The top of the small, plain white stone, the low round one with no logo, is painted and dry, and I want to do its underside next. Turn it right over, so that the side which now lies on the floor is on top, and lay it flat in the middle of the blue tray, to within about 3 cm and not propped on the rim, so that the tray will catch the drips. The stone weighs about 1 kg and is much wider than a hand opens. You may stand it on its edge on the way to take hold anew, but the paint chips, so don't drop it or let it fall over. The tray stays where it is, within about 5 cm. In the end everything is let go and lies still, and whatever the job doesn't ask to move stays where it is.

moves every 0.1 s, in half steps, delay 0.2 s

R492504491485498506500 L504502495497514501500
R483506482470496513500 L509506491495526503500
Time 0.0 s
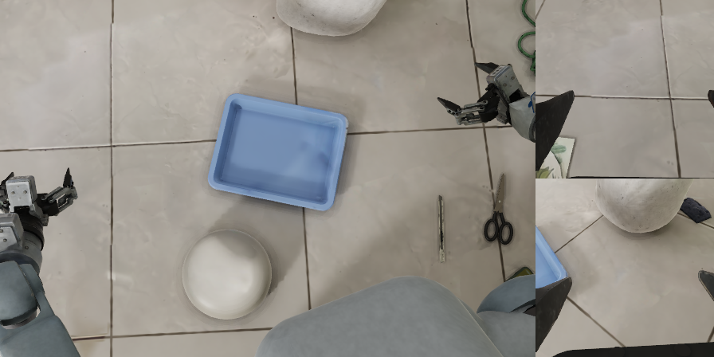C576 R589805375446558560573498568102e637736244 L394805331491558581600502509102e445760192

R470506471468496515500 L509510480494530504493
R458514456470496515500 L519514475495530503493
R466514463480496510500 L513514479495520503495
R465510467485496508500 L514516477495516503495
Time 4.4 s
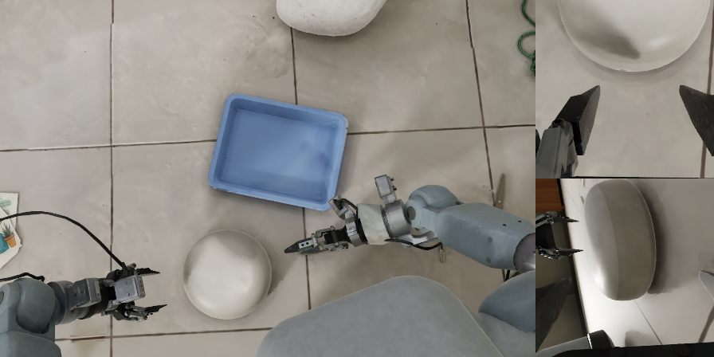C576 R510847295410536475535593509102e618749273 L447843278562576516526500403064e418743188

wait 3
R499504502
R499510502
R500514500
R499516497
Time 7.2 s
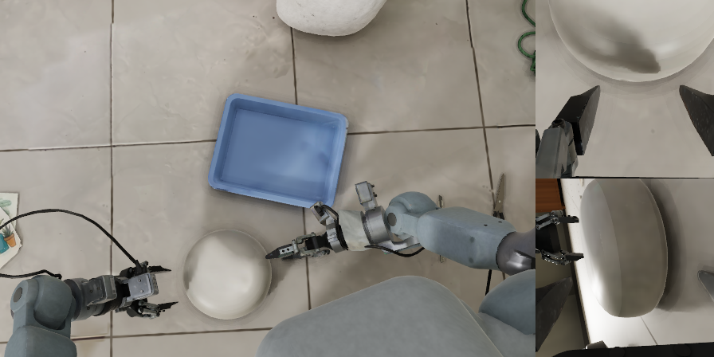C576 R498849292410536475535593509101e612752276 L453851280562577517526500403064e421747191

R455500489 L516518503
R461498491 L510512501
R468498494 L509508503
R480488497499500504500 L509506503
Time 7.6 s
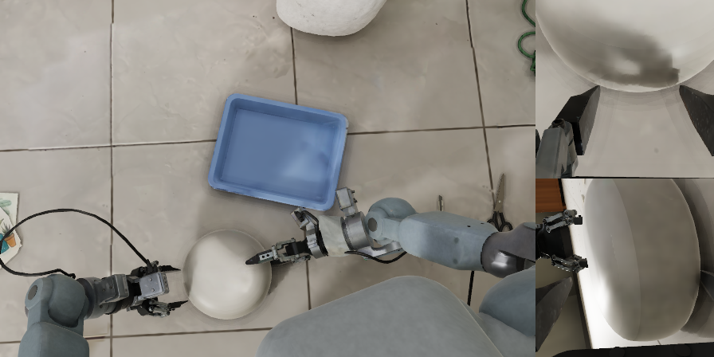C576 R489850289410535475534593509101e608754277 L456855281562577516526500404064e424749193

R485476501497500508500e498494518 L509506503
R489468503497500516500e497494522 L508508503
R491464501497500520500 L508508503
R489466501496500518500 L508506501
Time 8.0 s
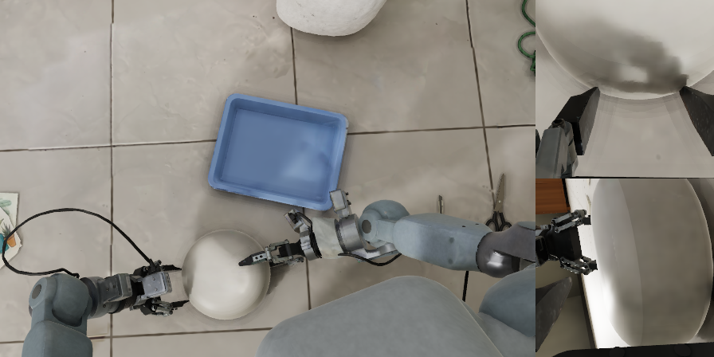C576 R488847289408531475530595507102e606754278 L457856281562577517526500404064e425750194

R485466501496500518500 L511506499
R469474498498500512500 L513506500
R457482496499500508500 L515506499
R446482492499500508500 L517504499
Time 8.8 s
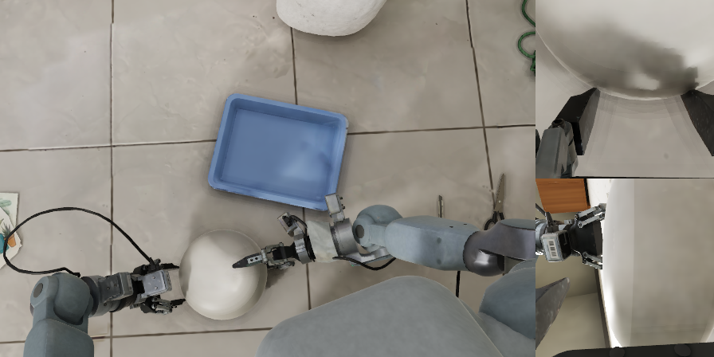C576 R481845287406523475523597505104e601756280 L456858282561577517527500404064e425751195

R466482499501500503487 L523500495
R474480502501500503460 L518498496
R476472503501500503460 L515496494
R475462504503500499460 L497482489
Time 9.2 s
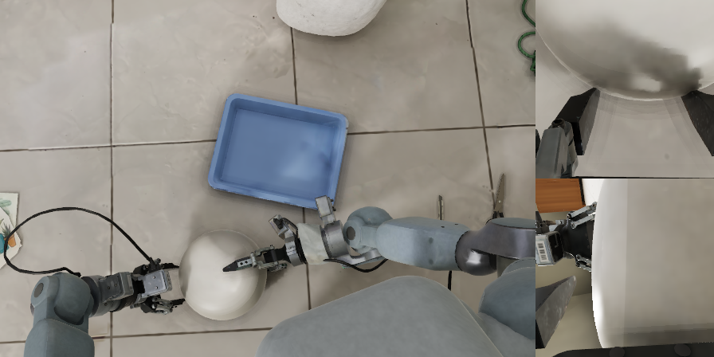C576 R479847286407526474525597506087e600756280 L456858282561578517527500404064e425750195

R470452503503500499460 L482470485
R474454502501502503460e518486516 L483474488
R480458502501500503460e516484520 L480480491
R483464501502498501490 L484480491
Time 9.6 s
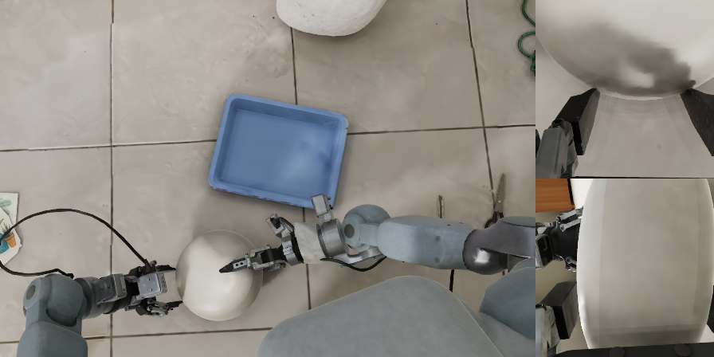C576 R478845286408531475531595507075e603754281 L454854281562577517526500404064e423749193

R480460504501500503490 L484480492
R478460503501500504490 L487482494
R480462504501500504490 L491486495
R482468503 L491490495
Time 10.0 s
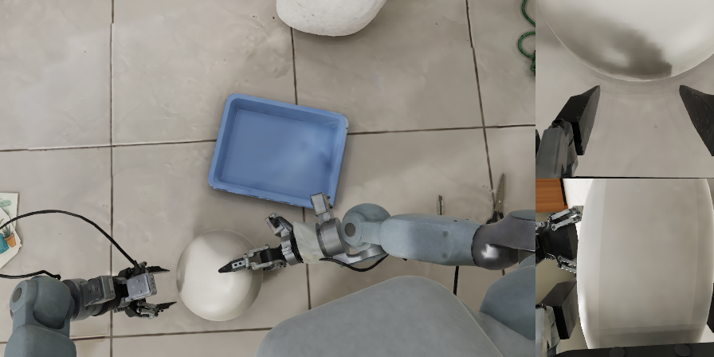C576 R478843286410535475534593509075e606752283 L450850280562577517526500403064e421747192

R482468504499502504490 L492490493
R482468503499502502490e504490518 L492490493
R482468503e504488520 L492490493
R481470500502498507490 L495492496
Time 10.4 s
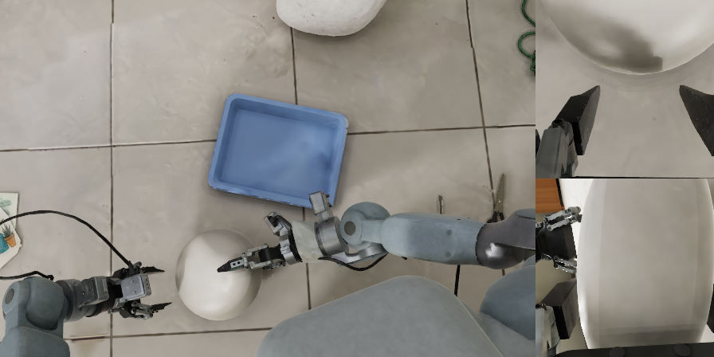C576 R478842286411538476537592508075e608751283 L448848279562577517526500404064e420745191

R480472502500498506490 L499496496
R482474504500500506490 L503500497
R481474506500500506490 L503500497
R480474504499500508490 L503500497e494494500
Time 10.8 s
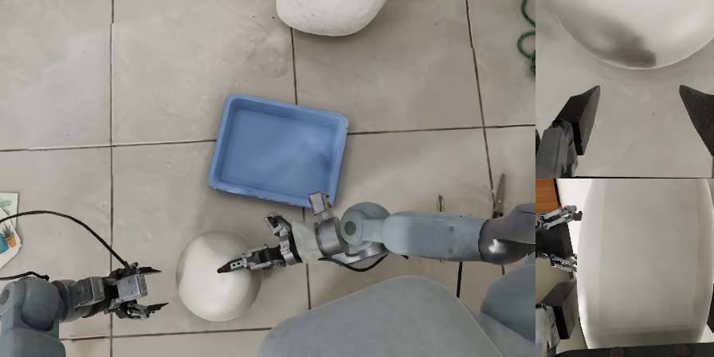C576 R478841286411539475538592509075e609750285 L447847279562577517526500403064e419745190

R484478503500500506490 L501500496e494494500
R489488501
R495496503
hold
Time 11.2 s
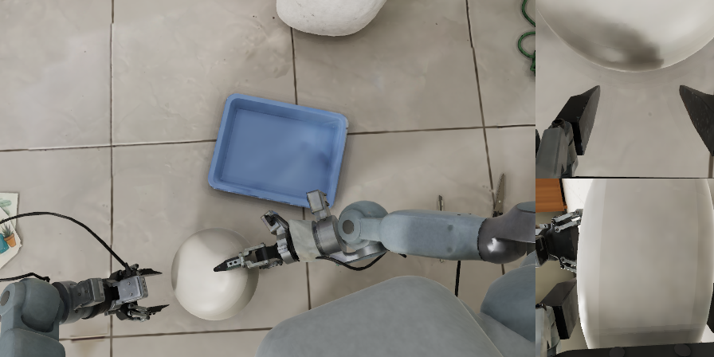C576 R476838286410536475535593509075e608750285 L447847278562577516526500403064e418744190

hold
hold
hold
hold
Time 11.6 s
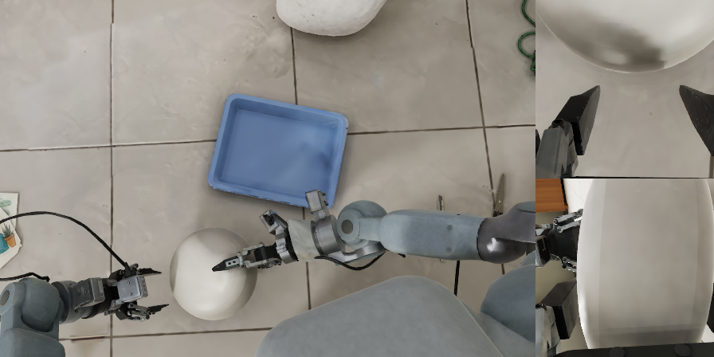C576 R476838286410536475535593509075e609749286 L447847278562577516526500403064e418743188

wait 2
R502482501515496501490 L484486503503484499500
R501466503531494502490 L466472508505470497500
R501454503537490502490 L451466509505464497500
R500454500535488503490 L449462519505464497500
R501470498520492503490 L468476513503478499500
R503478503519494500490 L468478519503482499500
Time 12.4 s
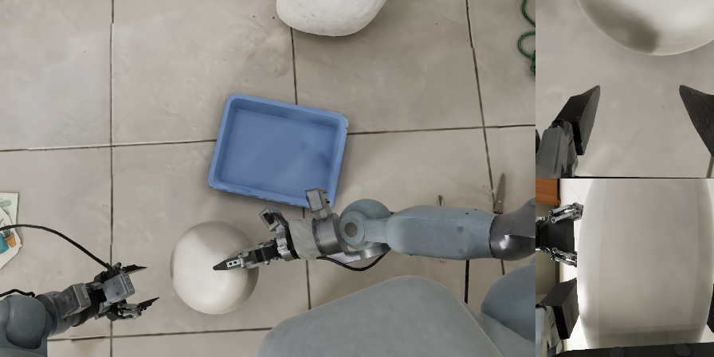C576 R476832288411541479533589533075e613746287 L439840283558574534548503412064e418741182

R506480506526492498490 L462470532505474497500
R505476510523494499490 L458470530505476497500
R502474513525494502490 L461472527503478497500
R506478515527490501490 L456468536503476497500
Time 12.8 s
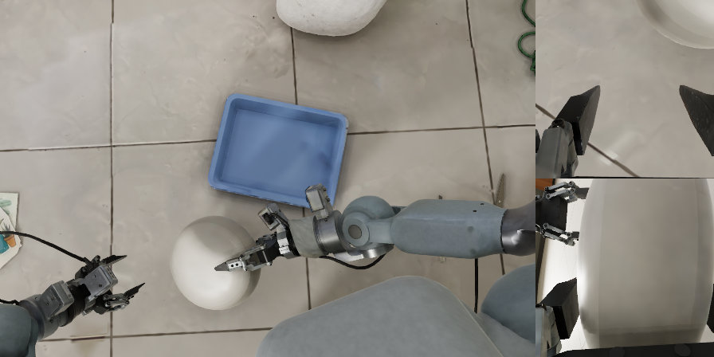C576 R477828290412544482532583547075e617743289 L432835288553572545561505421064e418739179

R508482513523492499490 L461472534503480499500
R506482519525492500490e515488501 L463472536503480499500
R508480522527492501490e515488501 L461470542503476497500
R508482522523494499490 L464472539504480499500
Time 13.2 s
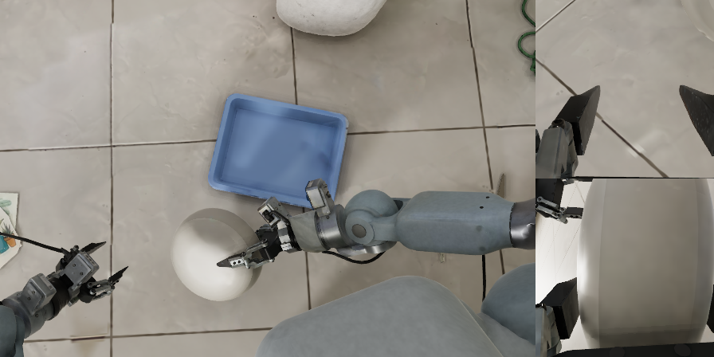C576 R478824293413547484528573563075e619740291 L424829295547570554572505431064e419739178

R509486524525492500490 L464472539504480499500
R508484528527490501490 L461468546505478497500
R508486526523492499490 L465470541505480497500
R508488528525492500490 L464470545505478497500
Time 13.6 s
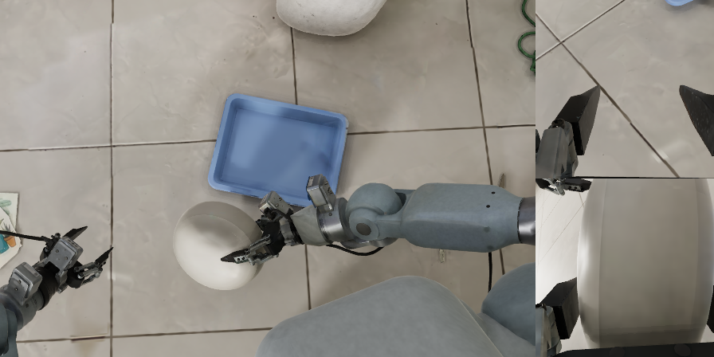C576 R480822297414550487523560576075e621737292 L416823304539568562582506443064e420740179

R509488530528490499490 L461468548503476497500
R509490530523492499490 L466470544503480497500
R509490535525492500490 L464468545505478497500
R513490536528490499490 L461468548505474497500
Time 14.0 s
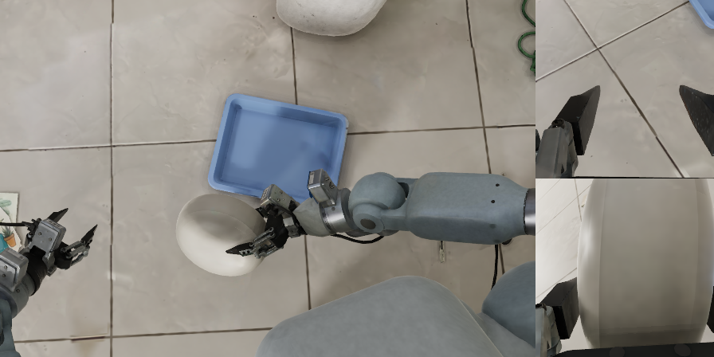C576 R482820301416552489519549585075e622734295 L410818311531566568589505455064e421743180

R513492532523492499490 L468470544505478497500
R512492540527490501490 L466470546505474497500
R513492544532488500490 L462470551505468497500
R511494537523494499490 L477474537505478497500
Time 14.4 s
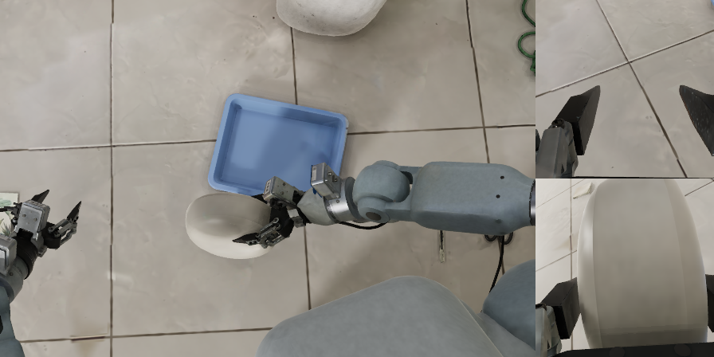C576 R484819307417555492511531594075e623731297 L401812321518564575596505473064e425746184

R513496542524492497490 L481476532508478496500
R516496547532486498490 L470478532508468496500
R520494561536486499490e506486506 L480482529508464496500
R520496566539486498490e507488504 L487484521508462496500
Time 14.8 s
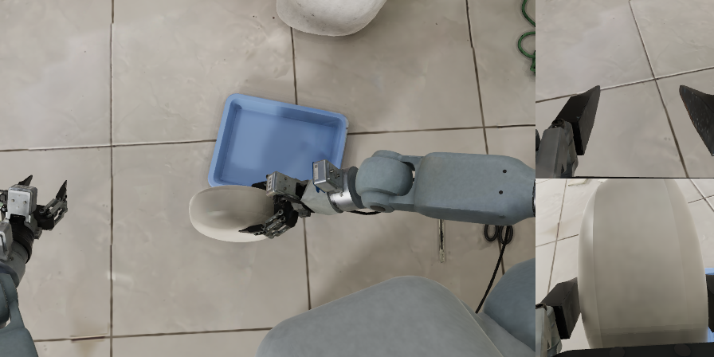C576 R487818314418557494502513599075e624728299 L395807328503561580600504493064e431752187

R521498564537486497490 L497492509503478497500
R519496563536486499490 L506500500
R520498566536484499490
R521500564537484497490 L499502497
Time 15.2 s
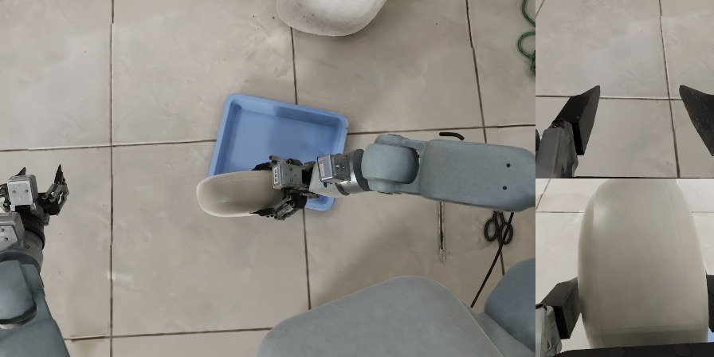C576 R490818324420560498489488599075e624726301 L394805332491558581600502509064e440757189

R521502564537484497490 L497504497
R518500565536484499490 L497504497
R519502563536486499490 Le489494494
R519502563536486499490 Le487492494
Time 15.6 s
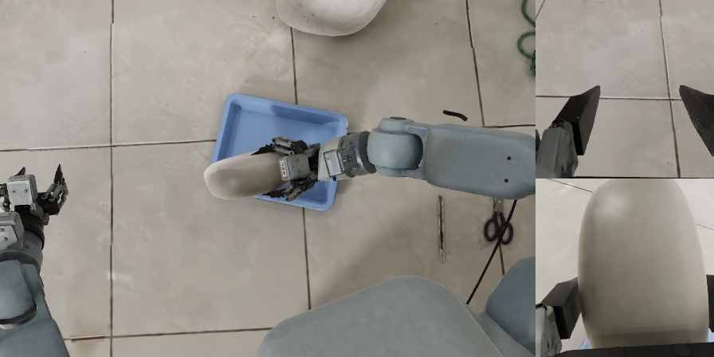C576 R494819333421561501474466591075e624723304 L394805331491558581600502509064e439756189

R516502558536484499490 L503504499
R516502558536484499490 L504502499
R513504555536484499490
R510506552536484499490e496506501
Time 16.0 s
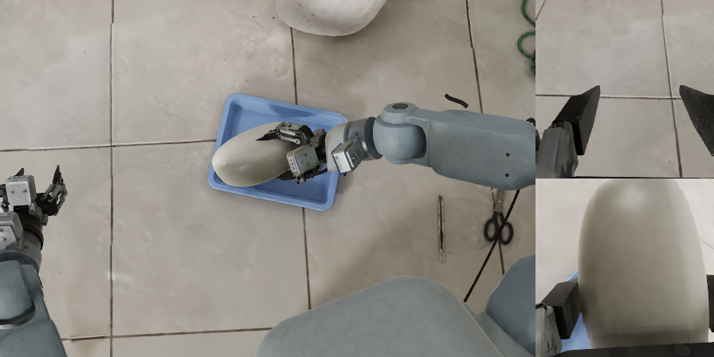C576 R498821342422563505462447576075e623722306 L393805331491558581600503509064e438756188

R510508547536484499490e494508498
R508506545535484501490
R508510540535484501490 Le487492494
R507514536534484501490 Le485492493
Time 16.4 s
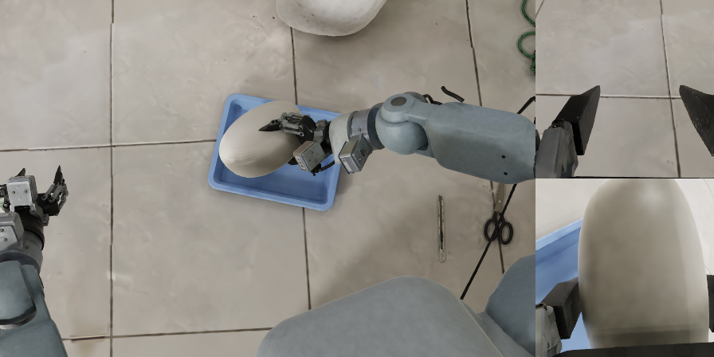C576 R500824349423563509450432554075e621723306 L394805331491558581600502509064e438756188

R504514531532484500490
R502512526527486501490
R499508521523490501490
R499504516518492502490
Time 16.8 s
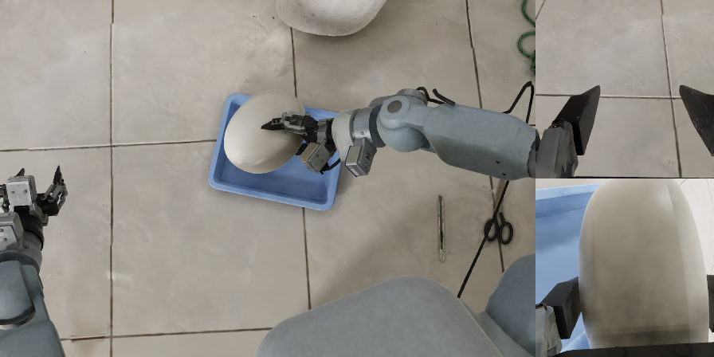C576 R501829353424563512443425532075e619724307 L393805331491558581600503509064e437755187

R497502514516492501490
R497502514516494503490
R497502516518494504490 Le485490493
R497502514516494503490 Le484490492
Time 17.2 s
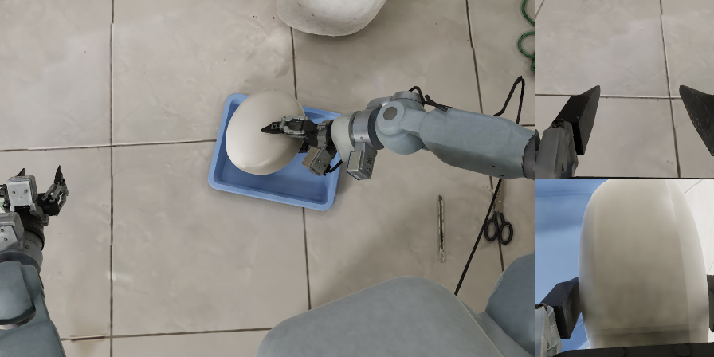C576 R501832353424563514440423520075e618725308 L394805331491558581600502509064e436755187

R499500508508496503490
R499494508
R497488509
R496486511504502506490
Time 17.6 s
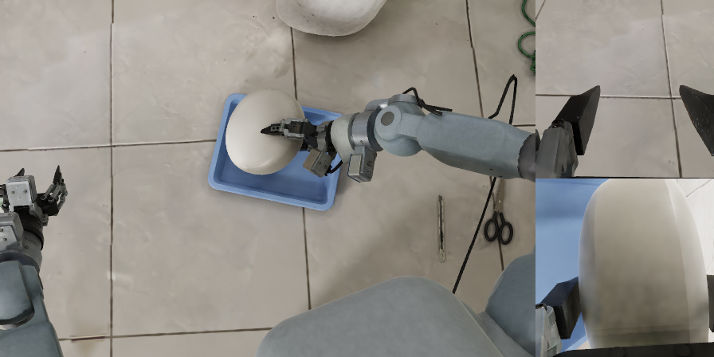C576 R502834354424563515438423514075e617726308 L394805331491558581600503509064e435754187

R497486509504502506490
R496486507
R499494504
R499496504
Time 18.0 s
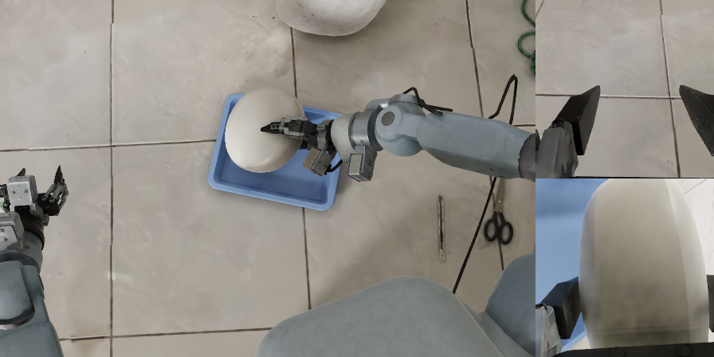C576 R501833355423562516439422514075e617726308 L394805331491558581600502509064e435754187

hold
hold
hold
R493506483
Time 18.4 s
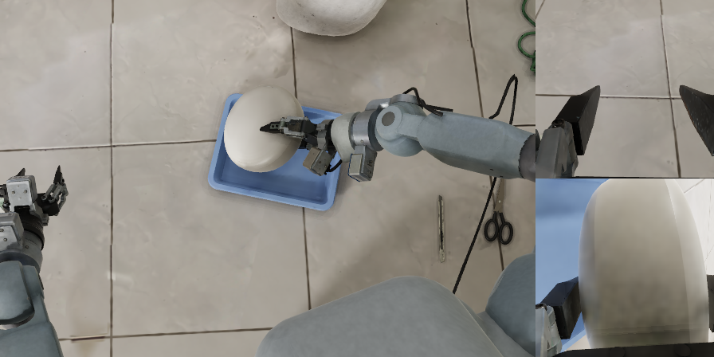C576 R501833355423561516440421513075e617726308 L394805331491558581600502509064e434754186

R485514463
R485524463
R489532475
R498532493
R504534499
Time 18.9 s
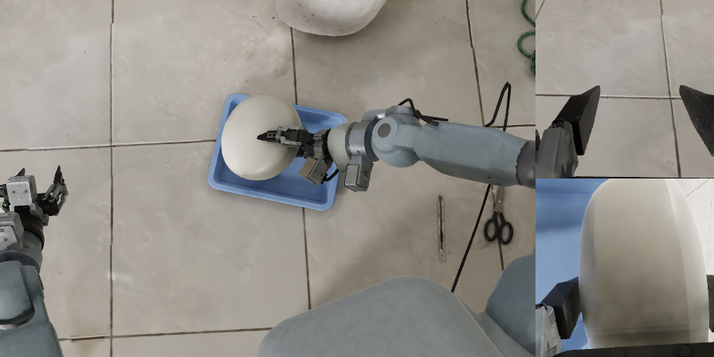C576 R498836350422561516441420513075e616728307 L394805331491558581600502509064e434754186

R503528497
R498524493
R499516496498498499514
R499510496498498499505
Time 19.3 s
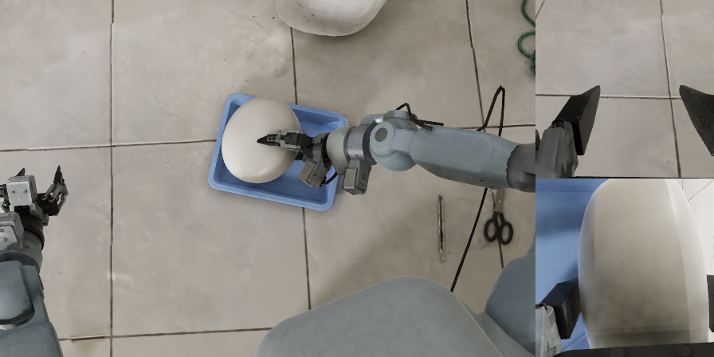C576 R499841351423561517440421513075e614730307 L394805331491558581600502509064e434753186

R499504496500500500515
R504510495499500497509
R504512493499500496507
R507514492
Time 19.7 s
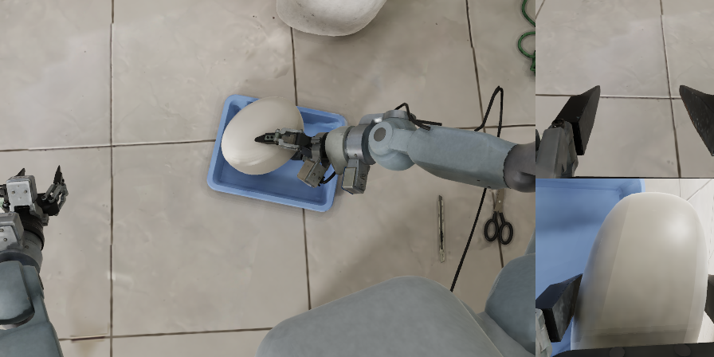C576 R498840351422560517442420513086e613731307 L394805331491558581600502509064e434753186

R506510494
R504506495
R503504497
R503504497498498499511
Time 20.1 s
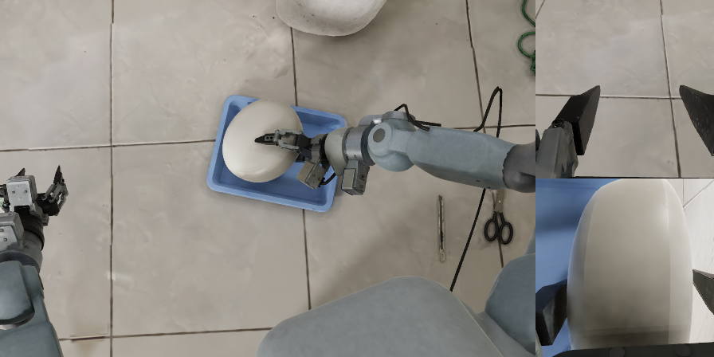C576 R499841351422561517441421513090e613731307 L394805331491558581600502509064e434753186

R503504497500498500511
R513510498500500500509
R520512498
R527518496
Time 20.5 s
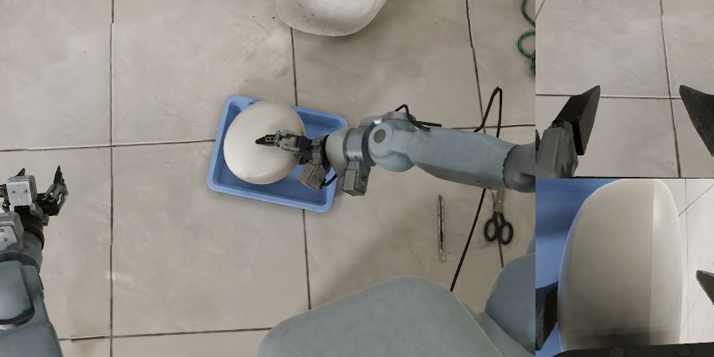C576 R499842350422561516441421513101e613731306 L394805331491558581600502509064e434753186

R528518497
R528516499
R528514499
R530516497
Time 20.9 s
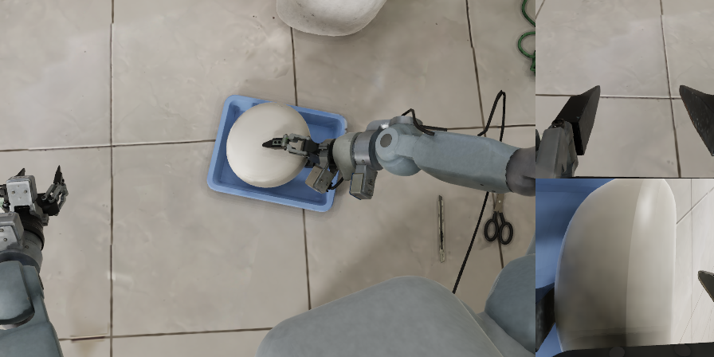C576 R503845349422561516441421513101e614732306 L394805331491558581600502509064e434753186

R528514497
R519510500
R515506499
R515504499
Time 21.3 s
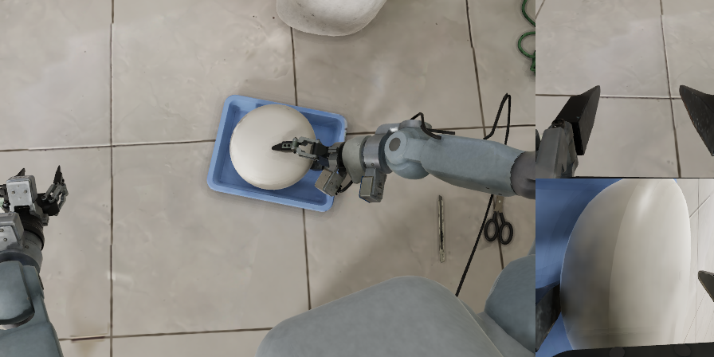C576 R508848348423561516440421513101e615732304 L394805331491558581600502509064e434753186

R517506499
R513506500
R513504498
R515504499
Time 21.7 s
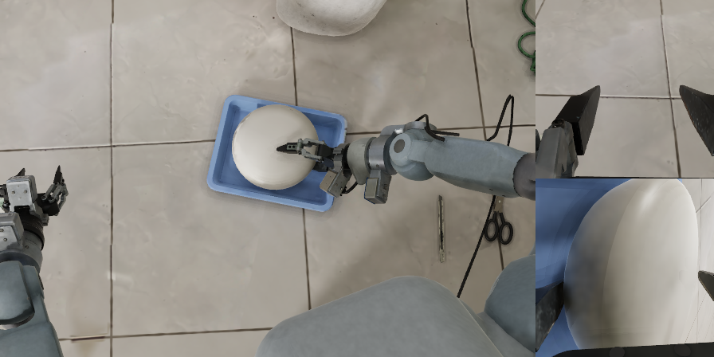C576 R511849348423561516440421513101e616732304 L394805331491558581600502509064e434753186

R518504497
R514506496
R511506497
R508506496
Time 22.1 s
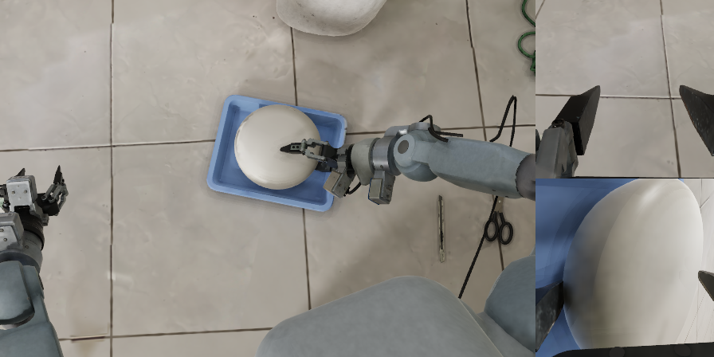C576 R512849348422560516441420513102e616731304 L394805331491558581600502509064e434753186

R507506498
R507506498
R507506498
R505504497
R505504497
R503502499
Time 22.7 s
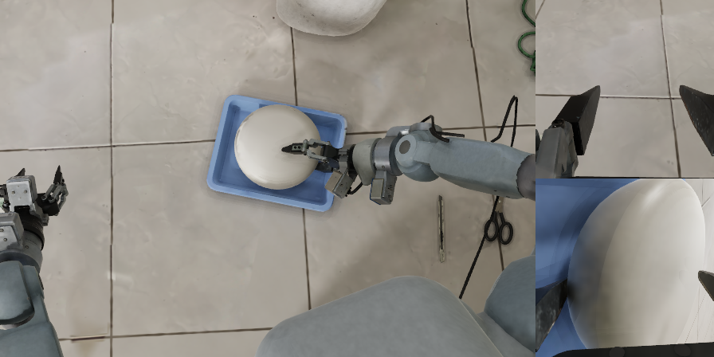C576 R513849347422561516441420513102e616731304 L394805331491558581600502509064e434753186

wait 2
R511492497
R520482496
R534466492
R539454490
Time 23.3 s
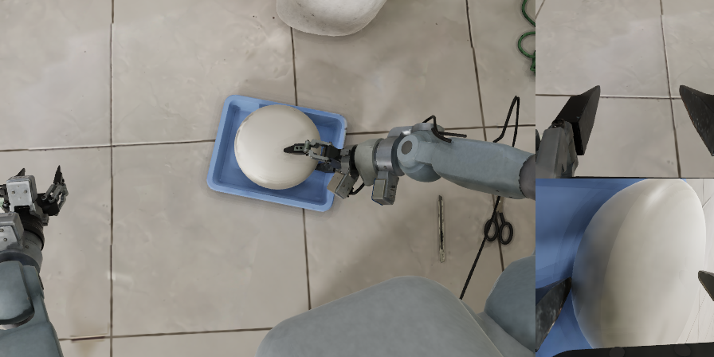C576 R515848347423561516440421513102e619729303 L394805331491558581600502509064e434753186

R550432489
R555416487
R552402490
R542396489
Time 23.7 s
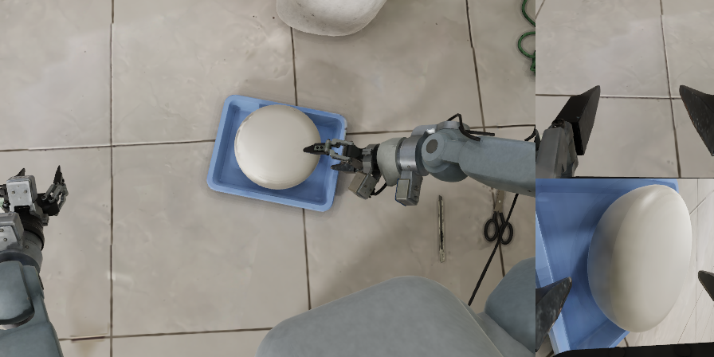C576 R527837345423562516440421514102e630719300 L394805331491558581600502509064e434753186

R528396492
R519400494
R503438499
R493472502
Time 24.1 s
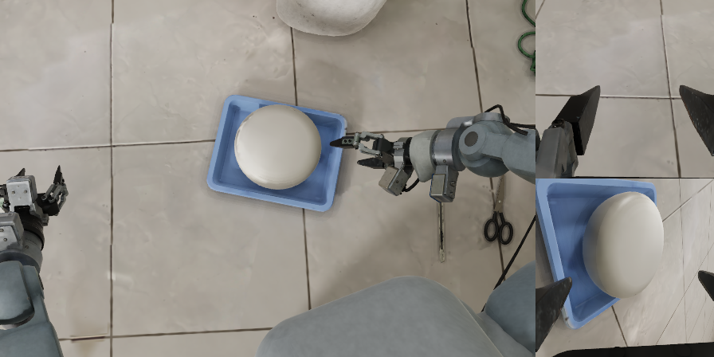C576 R537819342423562516440422514102e640705296 L394805331491558581600502509064e434753186

R490492499
R491494501
R493494502
R495494503
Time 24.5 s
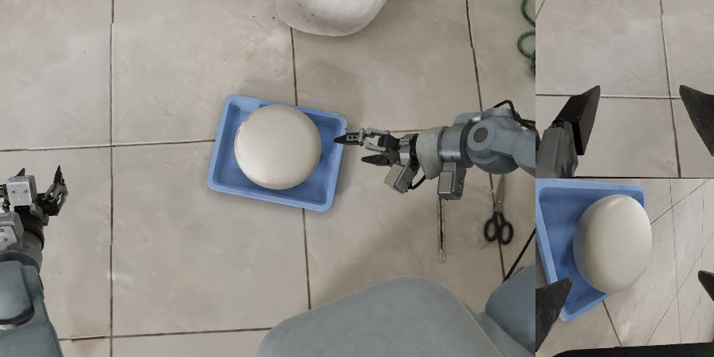C576 R536816342423561516440421514102e643702295 L394805331491558581600502509064e434753186

R495496503
R497498503
hold
hold
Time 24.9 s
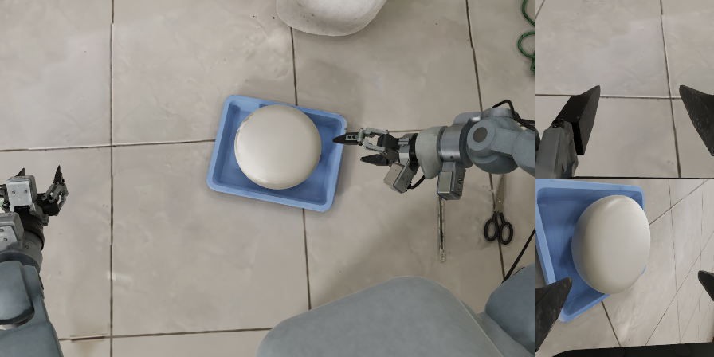C576 R536816342423561516440421513102e642702295 L394805331491558581600502509064e434753186

hold
hold
hold
hold
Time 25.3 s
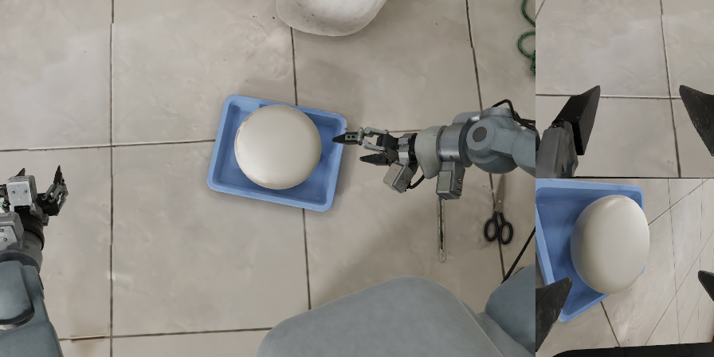C576 R536816343422561516440421513102e642702295 L394805331491558581600502509064e434753186

hold
hold
hold
hold
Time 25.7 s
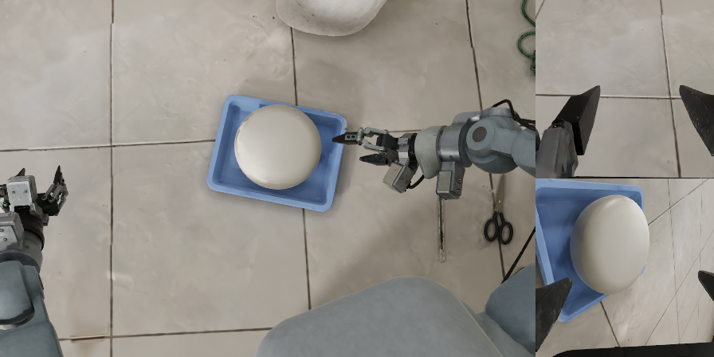C576 R536816343422561516440421513102e642702295 L394805331491558581600502509064e434753186

hold
hold
hold
hold
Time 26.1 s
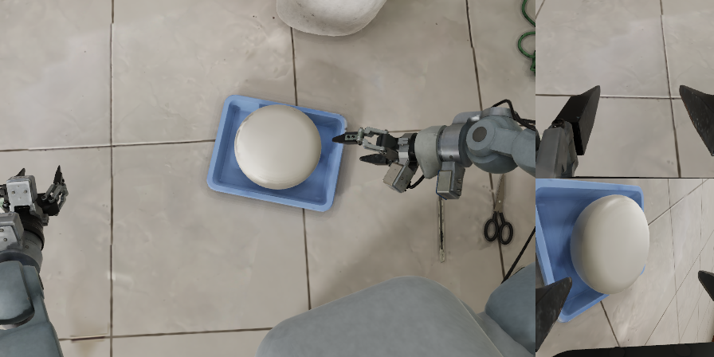C576 R536816343422561516440421513102e642702295 L394805331491558581600502509064e434753186

done
